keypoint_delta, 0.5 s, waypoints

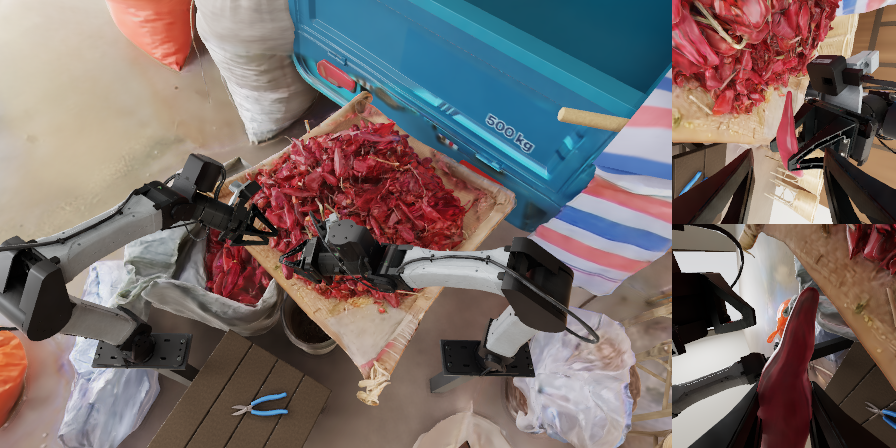R -81 783 352, -88 44 17, 43 90 -10, 33. L -129 755 402, 86 48 -16, 47 -88 -9, 51. Camera 1428, 2 87 50, 100 -3 0

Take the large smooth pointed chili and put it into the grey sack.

R500500498501504500498496501 L554531481502496499498504498
